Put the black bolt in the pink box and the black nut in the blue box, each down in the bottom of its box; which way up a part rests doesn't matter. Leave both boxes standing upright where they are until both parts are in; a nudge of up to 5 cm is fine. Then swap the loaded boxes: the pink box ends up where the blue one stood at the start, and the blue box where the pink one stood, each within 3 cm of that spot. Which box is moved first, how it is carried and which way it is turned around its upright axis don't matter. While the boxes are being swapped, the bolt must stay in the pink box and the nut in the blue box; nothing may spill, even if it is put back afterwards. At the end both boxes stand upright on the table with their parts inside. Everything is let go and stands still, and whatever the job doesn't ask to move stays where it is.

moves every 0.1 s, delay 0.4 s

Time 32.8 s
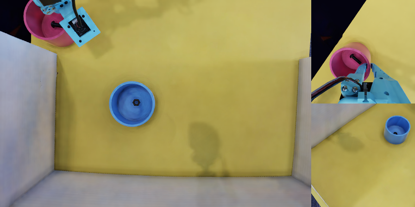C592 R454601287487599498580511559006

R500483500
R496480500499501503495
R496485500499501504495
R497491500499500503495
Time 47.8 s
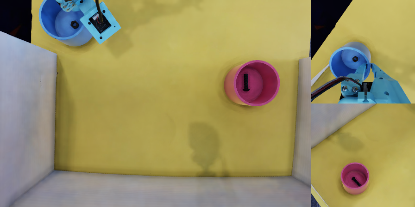C592 R461598287488599497577511563006

R493505501500502500495
R493504501
R494503501500502500495
R496505501
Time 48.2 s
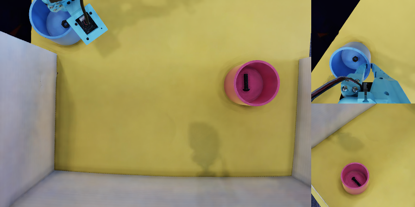C592 R457600287489599498579510560006

R497508501
R498507501
R499504500500501500514
R499503500500501500513
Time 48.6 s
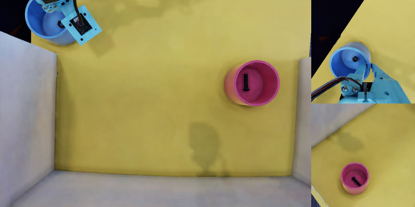C592 R455601288489599498580510559006

R500503500500501500510
R500503501
R500503501
R501503500
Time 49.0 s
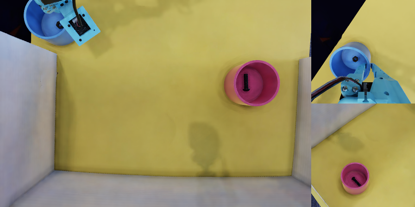C592 R454601288487599498580512559012

R501502500
hold
hold
hold
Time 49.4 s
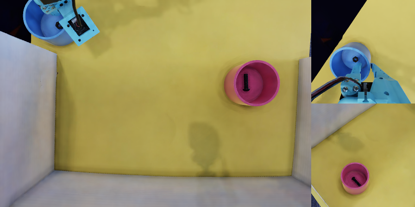C592 R454602288486599497580513558018

hold
R502490501
R505479503500500501500
R510465504499499504512
R512455504499499506512
R514465505499498504513
R514478505499498504507
